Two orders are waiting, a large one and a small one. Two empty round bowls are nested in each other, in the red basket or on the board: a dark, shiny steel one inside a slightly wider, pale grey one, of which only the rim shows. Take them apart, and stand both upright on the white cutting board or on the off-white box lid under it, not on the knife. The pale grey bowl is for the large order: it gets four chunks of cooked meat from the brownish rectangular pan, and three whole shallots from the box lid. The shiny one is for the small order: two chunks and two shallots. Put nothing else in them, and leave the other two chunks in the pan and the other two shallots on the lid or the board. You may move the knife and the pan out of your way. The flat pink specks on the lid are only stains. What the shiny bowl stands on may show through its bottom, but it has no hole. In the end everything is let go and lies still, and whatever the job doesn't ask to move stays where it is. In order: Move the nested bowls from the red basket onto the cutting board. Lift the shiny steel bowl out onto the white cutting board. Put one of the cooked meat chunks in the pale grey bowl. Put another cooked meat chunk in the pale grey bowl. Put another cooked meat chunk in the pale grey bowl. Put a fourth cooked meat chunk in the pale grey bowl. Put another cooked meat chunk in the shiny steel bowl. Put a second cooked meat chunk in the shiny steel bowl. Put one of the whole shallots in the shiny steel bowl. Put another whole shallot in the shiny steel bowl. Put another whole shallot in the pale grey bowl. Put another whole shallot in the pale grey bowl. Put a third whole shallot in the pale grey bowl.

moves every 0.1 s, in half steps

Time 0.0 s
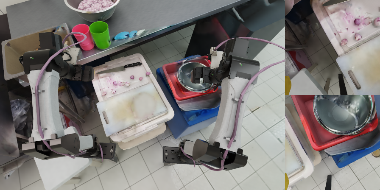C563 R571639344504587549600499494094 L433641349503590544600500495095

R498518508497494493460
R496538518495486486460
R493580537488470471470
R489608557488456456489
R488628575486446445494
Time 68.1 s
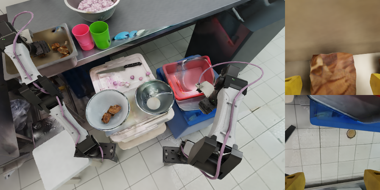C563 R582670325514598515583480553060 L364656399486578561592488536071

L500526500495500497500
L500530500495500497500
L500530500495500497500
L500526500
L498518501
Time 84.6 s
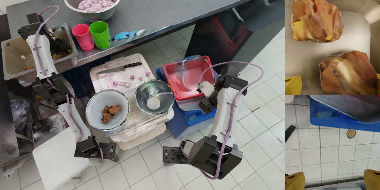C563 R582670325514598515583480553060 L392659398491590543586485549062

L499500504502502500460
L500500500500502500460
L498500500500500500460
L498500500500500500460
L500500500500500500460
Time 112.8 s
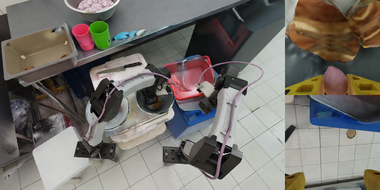C563 R582670325514598515583480553060 L510698343490599495537499407022

L493534496495500511514
L493534496495500513513
L493530496495500511511
L493518496498500508500
L496502499
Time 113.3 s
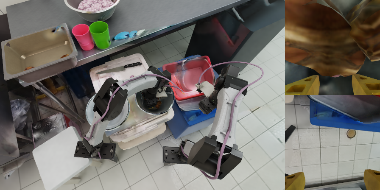C563 R582670325514598515583480553060 L509703343486599493537498407034

L498496500
L498496500
L498496500
L498496500
L498496500
L498496500
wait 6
L502474500501498496500
L502452500503496495500
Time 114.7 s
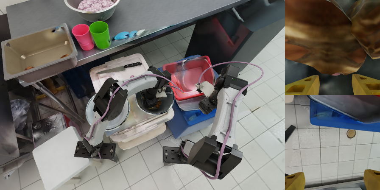C563 R582670325514598515583480553060 L508702342484598492537499407034

L504398509509492490500
L506350518514486483500
L491330547520476478513
L465338568518466477513
L433388601515444481507
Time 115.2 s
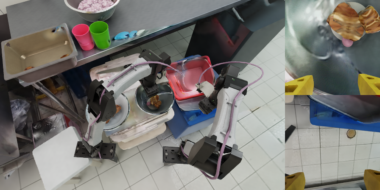C563 R582670325514598515583480553060 L508676352497600503549504413047

L418432622510428482500
L415480632506420483500
L425510641504420482500
L439562634501432486500
L450594626499444487500
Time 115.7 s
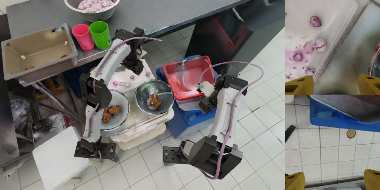C563 R582670325514598515583480553060 L488672377502600510585504447047

L471612598500462490500
L486622583502476490500
L500604560502488492500
L511582550506492491500
L515550539508496492500
